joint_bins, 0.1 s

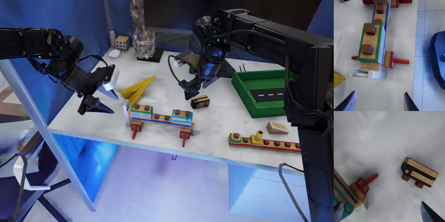R joints 21 128 121 -67 -5 -23, 454 -98 116, 18 18 -97, 72 -70 1, 84. L joints -4 114 90 -57 38 90, 394 157 113, 3 -65 -76, -99 9 -12, 52. Camera -57 8 536, 71 -2 -71, 0 -100 3

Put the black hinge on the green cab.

126 132 131 130 130 139 247 128 128 128 128 128 128 153
